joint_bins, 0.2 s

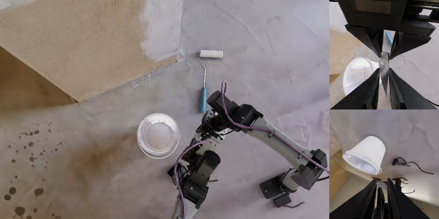R joints 26 106 94 -60 -33 88, 330 -51 205, 0 60 -80, -84 -43 -32, 20. L joints -54 94 74 -29 -19 11, 302 -17 213, 63 -32 -71, -71 -60 -36, 18. Camera 292 116 1273, 16 -7 -98, -40 -92 0

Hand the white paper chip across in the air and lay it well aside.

128 128 128 128 128 128 43 128 128 128 129 129 128 128
